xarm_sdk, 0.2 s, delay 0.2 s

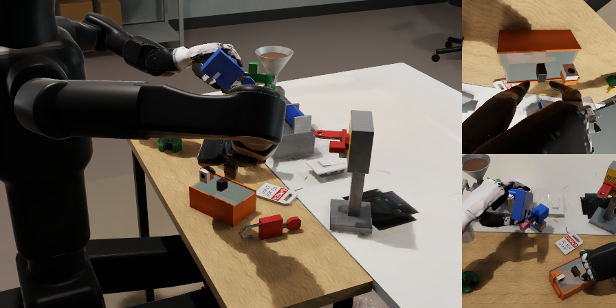R 343 -104 100, 36 37 -86, -51 85 16, 28, tips 15 88 169, 14 132 189, 6 91 124, -9 97 116, -31 110 118. L 438 59 263, 14 -90 -41, 68 -21 71, 62, tips -14 83 165, -13 161 170, -3 111 116, 11 112 111, 34 113 109. Camera -107 -1126 768, 37 79 -48, 91 -42 0
right.set_servo_cartesian([343.0, -103.9, 99.7, 169.7, 29.6, -154.2])
right.set_gripper_position(243)
right.move_thumb(14.7, 87.6, 169.4)
right.move_index(13.7, 131.8, 188.9)
right.move_middle(6.2, 91.4, 123.9)
right.move_ring(-8.5, 96.8, 116.2)
right.move_little(-30.5, 110.4, 118.3)
left.set_servo_cartesian([438.2, 58.5, 262.7, 119.9, 35.4, 27.5])
left.set_gripper_position(558)
left.move_thumb(-13.7, 82.7, 164.6)
left.move_index(-13.1, 161.5, 170.1)
left.move_middle(-3.3, 110.5, 115.8)
left.move_ring(10.9, 112.0, 110.9)
left.move_little(34.5, 113.5, 109.3)

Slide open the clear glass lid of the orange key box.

right.set_servo_cartesian([342.0, -105.2, 98.1, 169.7, 29.7, -154.2])
right.set_gripper_position(298)
right.move_thumb(14.6, 88.3, 169.1)
right.move_index(13.7, 131.7, 188.9)
left.set_servo_cartesian([438.7, 60.0, 268.1, 119.1, 34.8, 27.1])
left.set_gripper_position(153)
left.move_thumb(-13.8, 82.5, 164.6)
left.move_index(-13.1, 161.7, 170.1)
